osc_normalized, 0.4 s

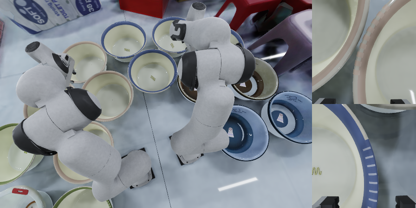R 603 -442 185, 5 0 -100, -100 -1 -5, 52. L 652 357 185, 0 0 -100, 91 -41 0, 52. Camera 75 -2 926, 26 -10 -96, -38 -93 0

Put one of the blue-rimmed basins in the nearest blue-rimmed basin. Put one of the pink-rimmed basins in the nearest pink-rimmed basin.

[0.009, 0.002, -0.277, 0.000, 0.000, 0.000, -0.35, -0.004, 0.002, -0.272, 0.000, 0.000, 0.000, -0.34]
